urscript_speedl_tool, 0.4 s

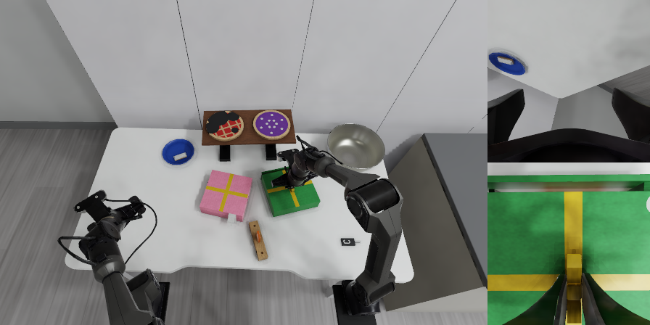R 173 910 497, -5 98 19, 97 0 24, 11. L -356 782 332, -22 77 60, -82 19 -54, 100. Camera 982, 0 84 55, 100 0 0

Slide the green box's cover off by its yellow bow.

speedl(in_tool([-0.138, 0.004, -0.025, -0.02, 0.00, -0.03]), a=5) # right
rq_move(255) # right
speedl(in_tool([0.000, 0.000, 0.000, 0.00, 0.00, 0.00]), a=5) # left
rq_move(0) # left
